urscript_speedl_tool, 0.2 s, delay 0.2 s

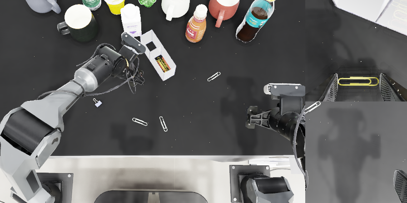R 303 742 153, 1 91 41, 100 -1 0, 98. L -71 869 310, 17 96 22, 80 0 -60, 48. Camera 893, 0 97 24, 100 0 0

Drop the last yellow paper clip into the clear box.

speedl(in_tool([0.000, 0.000, 0.000, 0.00, 0.00, 0.00]), a=5) # right
rq_move(1) # right
speedl(in_tool([0.002, -0.002, -0.001, -0.01, 0.00, 0.00]), a=5) # left
rq_move(140) # left
